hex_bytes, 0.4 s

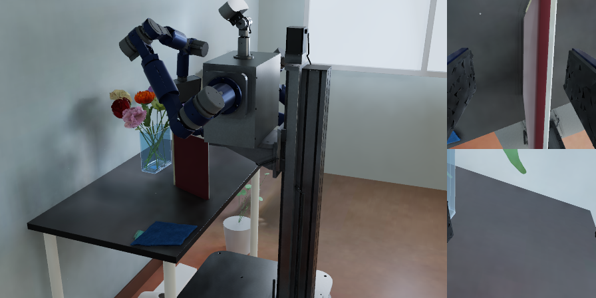R -148 697 2178, -86 36 36, 26 -29 92, 86. L -167 553 1808, -9 99 12, 70 -3 71, 53. Base. Camera 844, 0 34 94, 100 0 0

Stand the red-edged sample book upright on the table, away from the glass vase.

80080080080080080000080F8537FD82D7EF7F562B800800800
